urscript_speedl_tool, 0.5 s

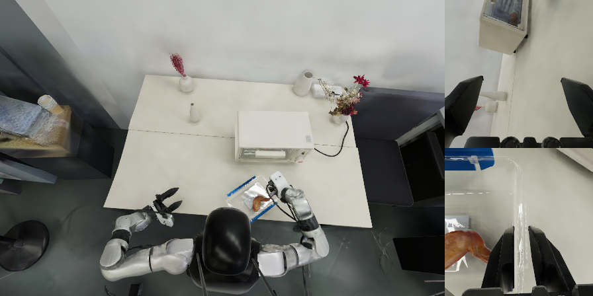R 228 921 232, -34 82 46, 82 2 58, 12. L -161 876 184, 77 21 61, 5 92 -39, 79. Camera 980, 2 91 42, 100 -2 0

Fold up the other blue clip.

speedl(in_tool([-0.118, 0.063, -0.066, -0.57, 0.01, 0.75]), a=5) # right
rq_move(255) # right
speedl(in_tool([0.000, -0.001, 0.000, 0.00, 0.00, 0.00]), a=5) # left
rq_move(6) # left
